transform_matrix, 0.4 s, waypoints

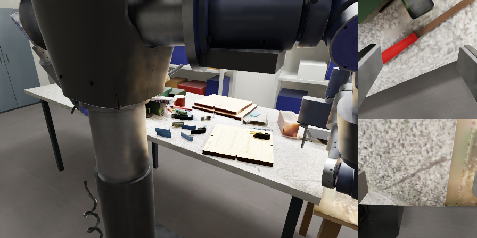R 414 -441 118, -1 2 -100, 0 -100 -2, 78. L 410 494 131, 4 -2 -100, -46 -89 0, 56. Camera -393 -412 503, 76 51 -39, 56 -83 1
right matrix: 1.000 -0.004 -0.015 0.414 -0.003 -1.000 0.023 -0.441 -0.015 -0.023 -1.000 0.118; gripper: 0.078
left matrix: 0.888 -0.458 0.036 0.410 -0.457 -0.889 -0.018 0.494 0.040 -0.001 -0.999 0.131; gripper: 0.056

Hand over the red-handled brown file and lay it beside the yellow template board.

right matrix: 1.000 -0.006 -0.013 0.418 -0.005 -1.000 0.023 -0.423 -0.013 -0.023 -1.000 0.121; gripper: 0.068
left matrix: 0.664 -0.746 0.041 0.399 -0.747 -0.665 0.001 0.510 0.027 -0.031 -0.999 0.116; gripper: 0.038
